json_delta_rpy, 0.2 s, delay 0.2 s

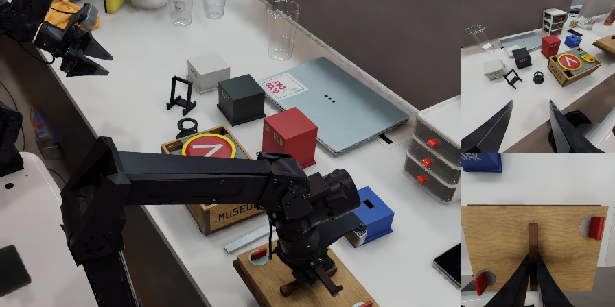R 306 -366 117, 25 -4 -97, -10 -100 2, 12. L 247 268 200, 73 -43 -53, -51 -86 0, 60. Camera -118 -784 890, 41 63 -66, 84 -55 0

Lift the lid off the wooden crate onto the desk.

{"right": {"position": {"x": -1.2, "y": -11.9, "z": -16.9}, "rotation": {"roll": -0.1, "pitch": 0.0, "yaw": -0.7}, "grip": 0.00}}
